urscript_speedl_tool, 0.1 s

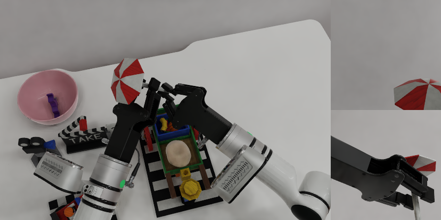R 0 544 325, -79 -16 59, 52 -67 52, 8. L -34 508 313, 36 -27 89, 71 -54 -45, 31. Camera 804, 0 89 46, 100 0 0

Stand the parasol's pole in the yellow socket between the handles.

speedl(in_tool([0.000, 0.000, 0.000, 0.00, 0.00, 0.00]), a=5) # right
rq_move(255) # right
speedl(in_tool([0.000, 0.000, 0.000, 0.00, 0.00, 0.00]), a=5) # left
rq_move(140) # left
